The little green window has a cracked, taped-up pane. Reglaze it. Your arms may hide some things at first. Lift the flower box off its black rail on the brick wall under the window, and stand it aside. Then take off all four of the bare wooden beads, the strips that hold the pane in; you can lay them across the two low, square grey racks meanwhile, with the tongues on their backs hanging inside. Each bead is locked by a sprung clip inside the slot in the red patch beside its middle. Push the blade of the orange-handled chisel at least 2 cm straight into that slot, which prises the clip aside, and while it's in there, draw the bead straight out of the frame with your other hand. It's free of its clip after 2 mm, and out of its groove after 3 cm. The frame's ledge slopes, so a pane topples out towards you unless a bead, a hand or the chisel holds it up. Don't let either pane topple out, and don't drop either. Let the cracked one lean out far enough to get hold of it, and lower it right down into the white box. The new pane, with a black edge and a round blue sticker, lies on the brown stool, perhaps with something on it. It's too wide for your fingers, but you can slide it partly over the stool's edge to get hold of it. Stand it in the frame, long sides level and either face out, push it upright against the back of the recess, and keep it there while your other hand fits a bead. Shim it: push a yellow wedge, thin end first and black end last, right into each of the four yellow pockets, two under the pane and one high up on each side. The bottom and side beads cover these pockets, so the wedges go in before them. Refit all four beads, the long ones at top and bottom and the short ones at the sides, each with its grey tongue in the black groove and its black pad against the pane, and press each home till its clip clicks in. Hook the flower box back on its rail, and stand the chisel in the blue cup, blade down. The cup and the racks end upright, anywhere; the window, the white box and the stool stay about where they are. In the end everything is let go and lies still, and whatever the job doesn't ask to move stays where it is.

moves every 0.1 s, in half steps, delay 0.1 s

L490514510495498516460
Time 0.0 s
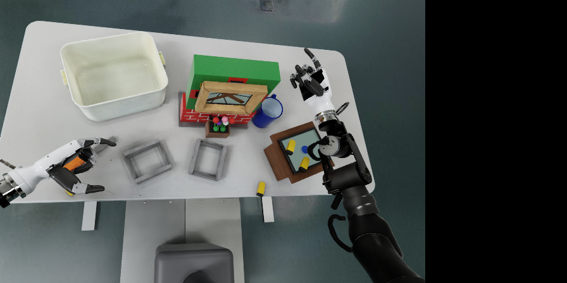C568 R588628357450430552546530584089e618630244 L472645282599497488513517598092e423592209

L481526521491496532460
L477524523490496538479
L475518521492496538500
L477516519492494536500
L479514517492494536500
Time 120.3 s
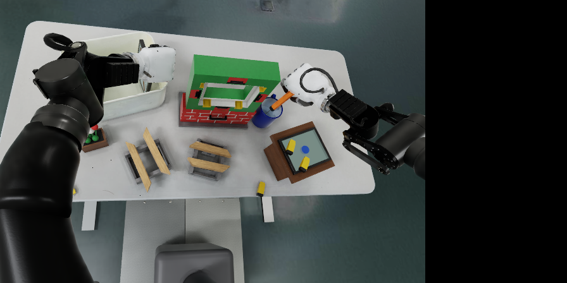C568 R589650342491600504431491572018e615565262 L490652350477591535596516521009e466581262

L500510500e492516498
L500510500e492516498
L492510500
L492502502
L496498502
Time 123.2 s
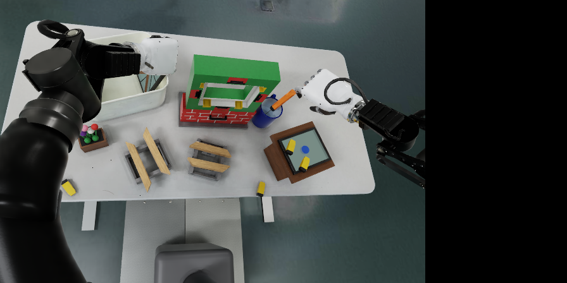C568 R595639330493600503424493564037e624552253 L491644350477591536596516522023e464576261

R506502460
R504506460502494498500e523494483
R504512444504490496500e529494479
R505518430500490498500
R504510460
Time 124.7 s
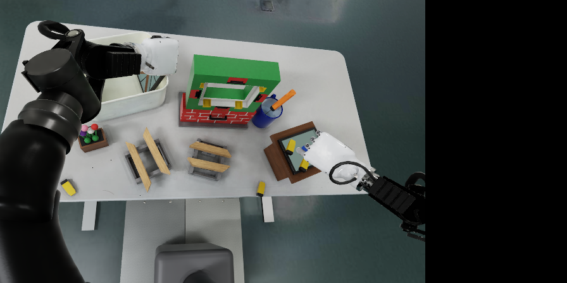C568 R599648295501600504413499549037e637549242 L491644350477591536596516522023e463577261

R500502490e516508491
R500504490
R500504490502498500500
R500504490
R501504488
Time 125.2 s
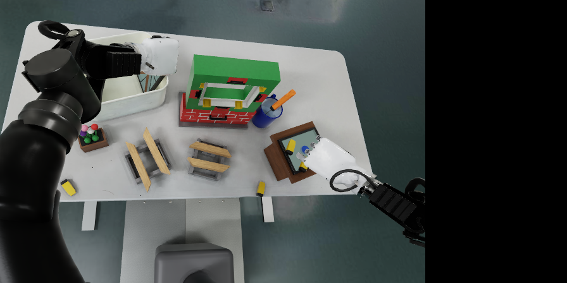C568 R599649293501600505412499547037e639550241 L491644350477591536596516522023e463577261

R500502494
hold
hold
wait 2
R500512500
R500520500
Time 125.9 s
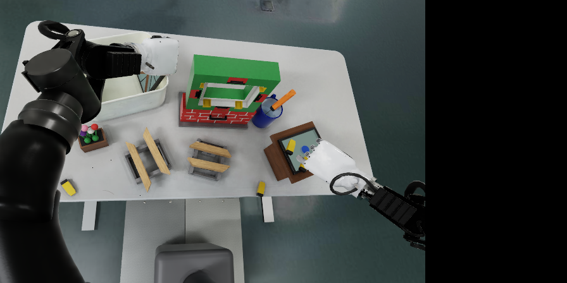C568 R599649292501600505412498547037e640550241 L491644350477591536596516522023e463577261

R500524498
R500518500498498498500
R500516500
R498514502e512520503
R498516500e516522501
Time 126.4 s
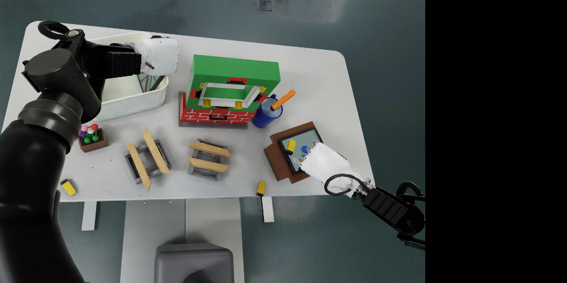C568 R599654292502600505411499546037e639553244 L491644350477591536596516522023e463577261

R504518498
R504512500
R500504502
hold
hold
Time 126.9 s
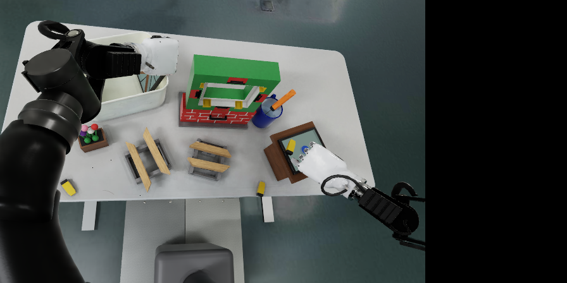C568 R599656292502600504411500547037e641556245 L491644350477591536596516522023e463577261

hold
R500500500502500500461
R500500500502500500461
R498502498500500500487
R498502498500500500487
R500502498500500500487
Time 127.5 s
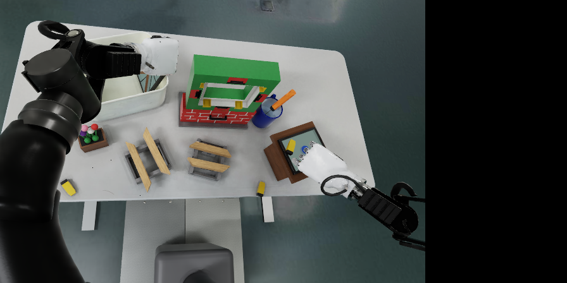C568 R599656292502600505412499547017e641556245 L491644350477591536596516522023e463577261

hold
hold
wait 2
R492470496
R486440495498498500490
R458452500504490502490
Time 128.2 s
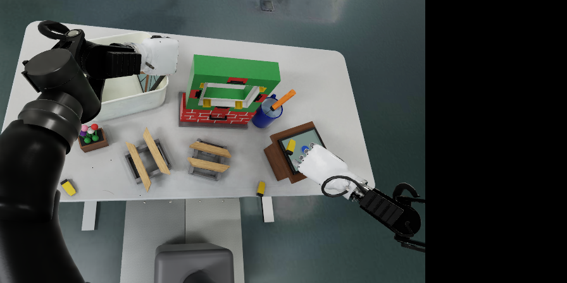C568 R598654290502600503411500546017e641555244 L491644350477591536596516522023e463577261

R438484497506486502490
R429508487500484500490
R456510490500490498490e489514520
R462522502500492500490e491528528
R453536512500492502490
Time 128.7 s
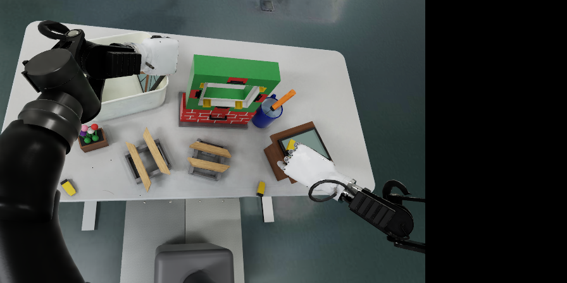C568 R585651289501600506407499537017e636554246 L491644350477591536596516522023e463577261

R445544516500488500490
R466530509498492500490
R473534517500494500490
R467544531500492498490e481548531
R460554534500492498490e474558535
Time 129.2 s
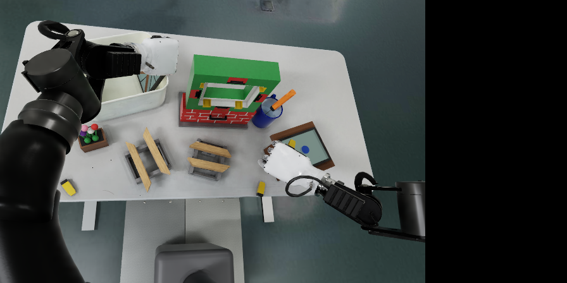C568 R575660293500600505405499530017e630562255 L491644350477591536596516522023e463577261

R477538521
R483542519500494500490
R481546527502492500490
R483548527502492500490
R485536519500494500490
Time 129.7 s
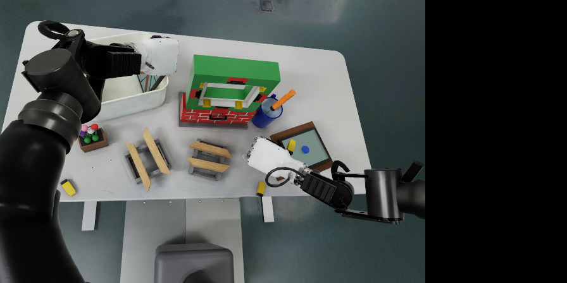C568 R569671300500600506403499524017e624573261 L491644350477591536596516522023e463577261

R494532510
R496528504e502532502
R498526502e504530500
R502516504
R500512504
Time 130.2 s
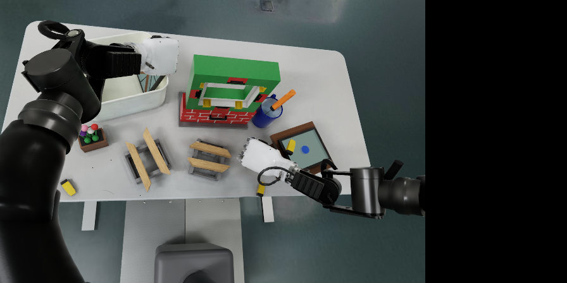C568 R568679301500600505403499522017e623581263 L491644350477591536596516522023e463577261

R498510504
R498512502
R500512504
R500514504
R500512504
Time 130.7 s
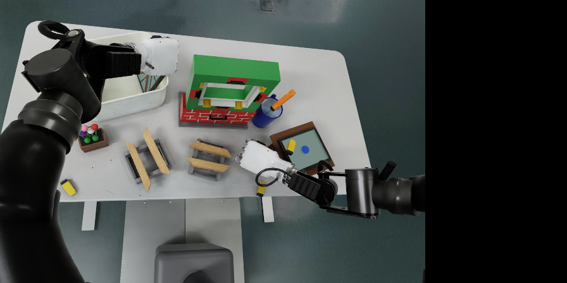C568 R568682301500600505403499522017e622583263 L491644350477591536596516522023e463577261

R500506504
R500500504
hold
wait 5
R502500502500500500528
R502500502500500500528
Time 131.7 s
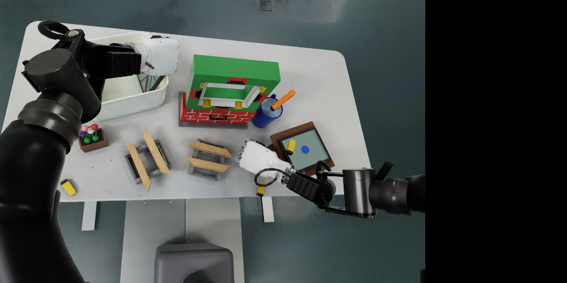C568 R568683302500600505403499522017e621585263 L491644350477591536596516522023e463577261

R500500500500500500519
R500500500500500500505
hold
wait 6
R500474500
R500448498
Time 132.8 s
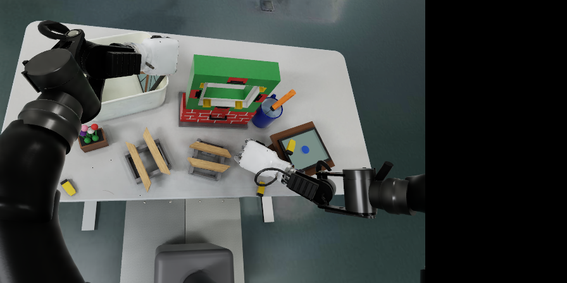C568 R568683302500600505403499522035e622583263 L491644350477591536596516522023e463577261

R502416498504504502500
R502398496504506502500
R514390505506508500500
R526392511506506498500
R545404516508506500500e558440447
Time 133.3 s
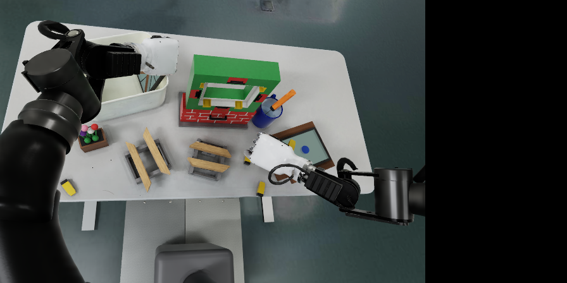C568 R570662300501600507404499526035e628568258 L491644350477591536596516522023e463577261

R561412521508506500500e567454437
R557448517506508500500
R541474514504506500500
R530494505
R524494507
